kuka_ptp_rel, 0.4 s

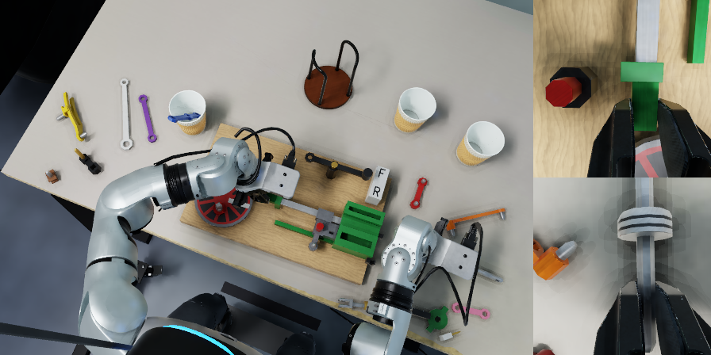R joints -46 -26 9 30 93 -10 -85, 355 -257 19, 23 -41 -88, -97 -1 -25, 9. L joints -67 40 -57 5 -11 52 -62, 309 66 54, 5 -36 -93, -99 -13 0, 15. Camera 61 -52 944, 30 14 -94, 43 -90 0

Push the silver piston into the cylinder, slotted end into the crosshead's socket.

R: PTP_REL {A1 0.35, A2 -2.13, A3 0.00, A4 -5.60, A5 0.44, A6 2.30, A7 -4.29}
R: GRIP(0.0)
L: PTP_REL {A1 -0.18, A2 0.34, A3 -0.04, A4 0.13, A5 -0.39, A6 -0.94, A7 -0.01}
L: GRIP(30.6)
